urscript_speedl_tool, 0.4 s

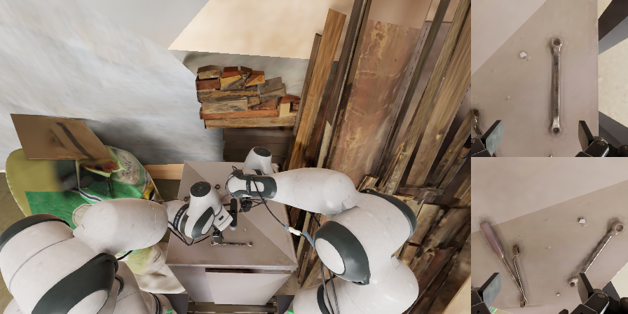R 32 947 485, -24 96 -12, 44 0 -90, 89. L -31 970 371, 19 98 -1, -1 0 -100, 89. Camera 1107, 2 78 63, 100 -3 0

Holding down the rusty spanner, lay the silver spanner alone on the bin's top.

speedl(in_tool([0.000, 0.002, 0.000, 0.00, 0.00, 0.01]), a=5) # right
rq_move(1) # right
speedl(in_tool([-0.001, -0.001, 0.002, 0.00, 0.00, 0.00]), a=5) # left
rq_move(1) # left
